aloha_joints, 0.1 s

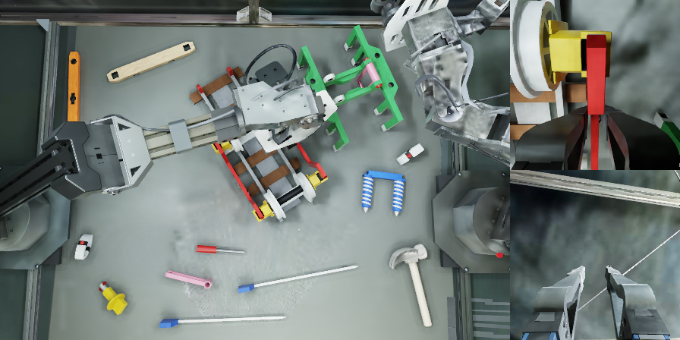R joints -25 -15 24 82 -50 5, 323 -148 405, 96 28 0, -4 13 99, 25. L joints 18 51 -46 0 84 -106, 164 -82 44, 1 -1 -100, 54 -84 2, 6. Camera -4 0 845, 13 -1 -99, 1 -100 1
[0.317, 0.897, -0.808, -0.004, 1.463, -1.854, 0.09, -0.444, -0.267, 0.426, 1.427, -0.876, 0.086, 0.37]

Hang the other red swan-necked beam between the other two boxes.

[0.314, 0.901, -0.782, -0.005, 1.439, -1.853, 0.00, -0.444, -0.267, 0.426, 1.427, -0.876, 0.086, 0.38]
